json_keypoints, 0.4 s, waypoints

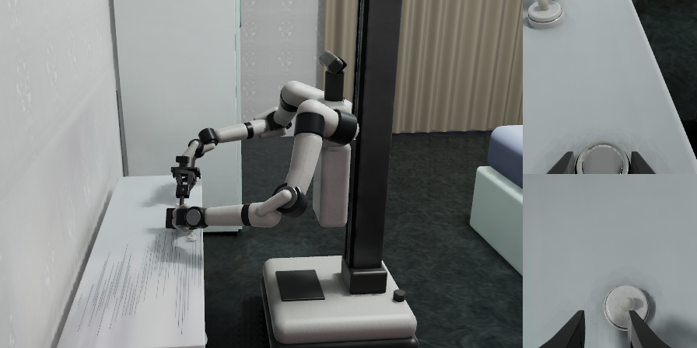R 526 -152 41, 10 74 -66, 99 -13 1, 22. L 511 10 11, -12 -89 -45, -99 14 -1, 28. Base. Camera 415 1811 826, -8 -94 -34, -100 8 0
{"right": {"points": [513.1, -240.7, 121.0, 504.8, -149.0, 41.2, 546.3, -154.6, 41.4]}, "left": {"points": [525.4, 116.3, 65.1, 487.0, 13.3, 11.3, 534.5, 6.6, 11.6]}, "base": [0.0, 0.0, 0.000]}

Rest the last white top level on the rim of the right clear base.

{"right": {"points": [528.2, -224.5, 104.3, 518.9, -132.9, 24.4, 561.7, -138.6, 24.5]}, "left": {"points": [525.3, 116.2, 65.1, 489.1, 12.9, 11.3, 532.3, 6.8, 11.6]}, "base": [-0.1, 0.0, 0.000]}
